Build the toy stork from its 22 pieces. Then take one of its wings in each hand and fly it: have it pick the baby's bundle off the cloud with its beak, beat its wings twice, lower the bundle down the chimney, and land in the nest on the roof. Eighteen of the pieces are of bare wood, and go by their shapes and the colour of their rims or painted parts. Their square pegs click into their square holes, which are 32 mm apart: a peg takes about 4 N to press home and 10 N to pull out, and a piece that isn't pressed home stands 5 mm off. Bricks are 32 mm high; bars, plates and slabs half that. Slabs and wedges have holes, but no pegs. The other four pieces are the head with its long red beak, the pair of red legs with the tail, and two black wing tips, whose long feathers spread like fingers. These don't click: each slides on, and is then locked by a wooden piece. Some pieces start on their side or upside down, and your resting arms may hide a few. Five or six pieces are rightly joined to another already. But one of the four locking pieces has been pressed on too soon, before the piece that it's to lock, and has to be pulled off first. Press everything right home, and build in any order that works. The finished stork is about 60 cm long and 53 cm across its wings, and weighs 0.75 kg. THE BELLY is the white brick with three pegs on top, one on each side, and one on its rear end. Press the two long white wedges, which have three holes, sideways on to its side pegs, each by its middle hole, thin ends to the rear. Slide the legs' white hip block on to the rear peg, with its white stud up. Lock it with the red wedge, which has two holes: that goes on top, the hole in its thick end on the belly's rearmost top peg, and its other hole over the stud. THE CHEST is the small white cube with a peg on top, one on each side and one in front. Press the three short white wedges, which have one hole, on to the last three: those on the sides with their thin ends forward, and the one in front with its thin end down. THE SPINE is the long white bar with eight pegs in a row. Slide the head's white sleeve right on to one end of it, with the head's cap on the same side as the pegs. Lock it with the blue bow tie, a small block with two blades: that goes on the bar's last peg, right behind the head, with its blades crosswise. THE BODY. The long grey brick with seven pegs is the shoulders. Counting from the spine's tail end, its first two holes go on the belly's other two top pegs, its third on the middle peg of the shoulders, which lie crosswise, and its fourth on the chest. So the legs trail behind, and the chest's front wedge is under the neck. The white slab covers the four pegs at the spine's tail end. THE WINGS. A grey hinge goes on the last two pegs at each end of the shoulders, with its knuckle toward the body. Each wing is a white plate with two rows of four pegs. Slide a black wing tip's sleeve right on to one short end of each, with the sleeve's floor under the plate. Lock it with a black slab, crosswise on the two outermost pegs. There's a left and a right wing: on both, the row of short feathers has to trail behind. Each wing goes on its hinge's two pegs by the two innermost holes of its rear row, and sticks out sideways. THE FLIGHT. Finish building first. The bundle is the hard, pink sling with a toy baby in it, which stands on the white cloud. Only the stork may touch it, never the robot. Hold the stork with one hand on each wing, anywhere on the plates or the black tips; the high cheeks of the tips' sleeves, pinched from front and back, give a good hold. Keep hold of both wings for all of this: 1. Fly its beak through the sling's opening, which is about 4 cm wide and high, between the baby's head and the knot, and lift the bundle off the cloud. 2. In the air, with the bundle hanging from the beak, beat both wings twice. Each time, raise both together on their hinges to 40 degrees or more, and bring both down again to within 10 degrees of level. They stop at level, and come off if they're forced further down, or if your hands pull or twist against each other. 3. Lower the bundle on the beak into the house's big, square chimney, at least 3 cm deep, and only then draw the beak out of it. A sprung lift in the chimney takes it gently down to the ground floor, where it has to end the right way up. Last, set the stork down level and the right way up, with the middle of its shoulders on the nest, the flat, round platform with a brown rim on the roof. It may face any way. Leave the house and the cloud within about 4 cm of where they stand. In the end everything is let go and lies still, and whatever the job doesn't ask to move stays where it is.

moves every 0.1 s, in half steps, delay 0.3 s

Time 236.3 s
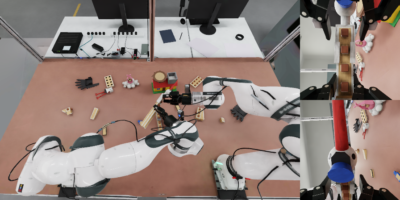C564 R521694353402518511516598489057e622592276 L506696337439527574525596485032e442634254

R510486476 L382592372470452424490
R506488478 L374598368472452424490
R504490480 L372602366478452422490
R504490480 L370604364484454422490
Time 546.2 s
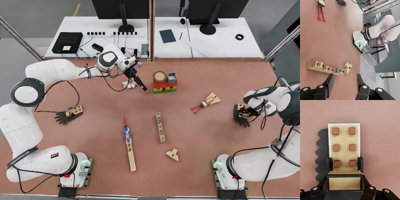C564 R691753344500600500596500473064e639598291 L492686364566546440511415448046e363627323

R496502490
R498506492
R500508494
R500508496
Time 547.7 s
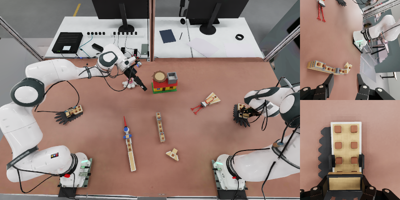C564 R690751343499600500597500474064e639596289 L492686364566546440511415448046e363627323

hold
hold
hold
hold
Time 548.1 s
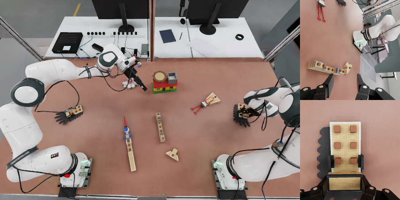C564 R690751343500600500597500475064e638597289 L492686364566546440511415448046e363627323

hold
R504502500
R504506500
R504506500
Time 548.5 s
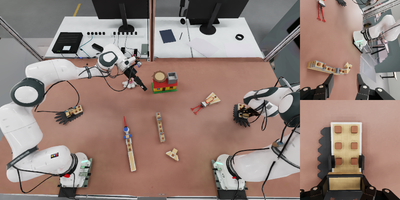C564 R690751344501600500597499476064e638597289 L492686364566546440511415448046e363627323

R504506500
R504506502
R502506502
R502504502
R500504504
R500502506
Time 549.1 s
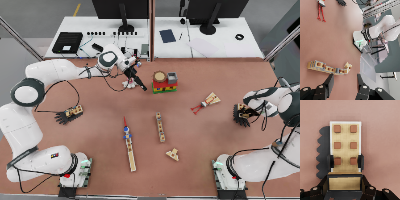C564 R690752343501600499597499476064e638597290 L492686364566546440511415448046e363627323

R500502506
R500502504
hold
hold
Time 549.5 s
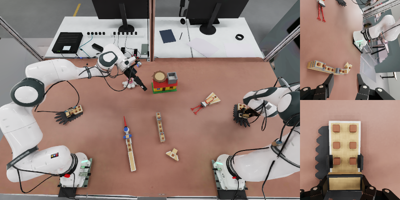C564 R691752343501600499597499476064e638597290 L492686364566546440511415448046e363627323

hold
hold
hold
hold
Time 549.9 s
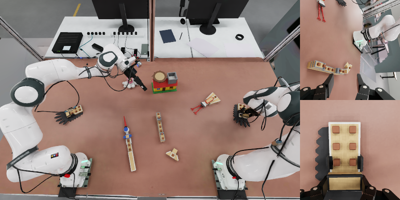C564 R691753344501600500597499476064e638597291 L492686364566546440511415448046e363627323

hold
R498500500
R498502500
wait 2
R500504500
hold
R502504500
R502504500
R502508500
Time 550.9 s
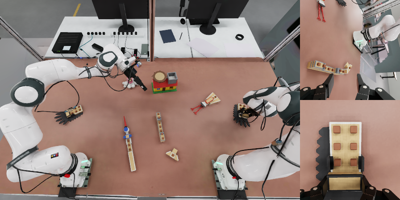C564 R690753344500600500597500476064e638597291 L492686364566546440511415448046e363627323

R500512500
R500510500
R500508500
hold
